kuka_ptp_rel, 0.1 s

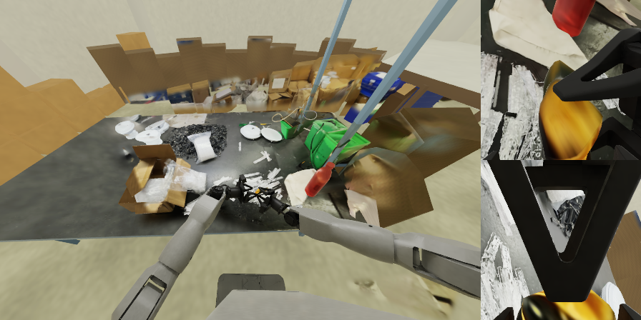R joints -36 -47 86 94 12 1 -25, 530 -32 165, 69 71 -14, 42 -22 88, 54. L joints 6 23 -26 -89 20 24 49, 531 2 171, 24 -90 -35, -88 -36 32, 59. Torso joints -170. Base. Camera 162 58 863, 66 2 -75, 1 -100 -2

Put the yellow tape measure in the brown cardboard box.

R: GRIP(14.3)
L: PTP_REL {A1 0.54, A2 -0.99, A3 -0.55, A4 0.88, A5 -0.35, A6 -0.13, A7 -0.35}
L: GRIP(60.5)
